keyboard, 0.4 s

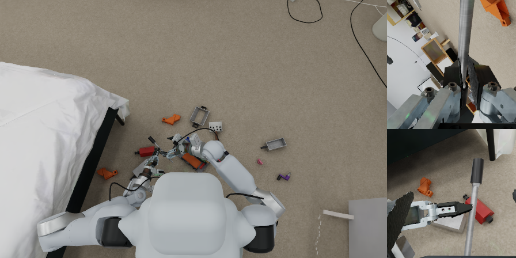R -160 1176 335, -86 45 22, 40 35 85, 100. L -194 1259 339, 29 31 91, -61 79 -7, 11. Camera 1495, 0 94 34, 100 0 0

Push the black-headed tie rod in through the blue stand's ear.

R> d11 f2 w10 k3 e2 L> x11
